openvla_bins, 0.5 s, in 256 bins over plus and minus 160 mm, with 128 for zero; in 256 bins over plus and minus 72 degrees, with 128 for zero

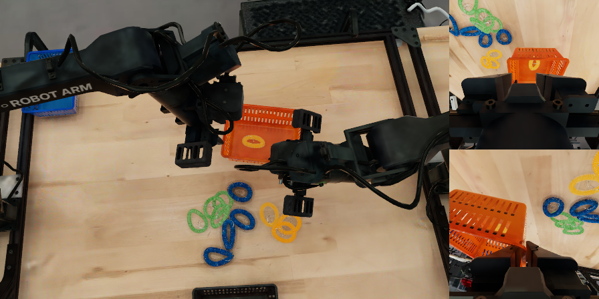R 91 24 744, -59 1 81, -12 99 -10, 3. L -10 -33 696, 43 36 83, 10 -93 35, 33. Camera 834, -1 -35 -94

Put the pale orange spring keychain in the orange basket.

196 60 156 128 135 147 0 117 130 124 128 128 128 107
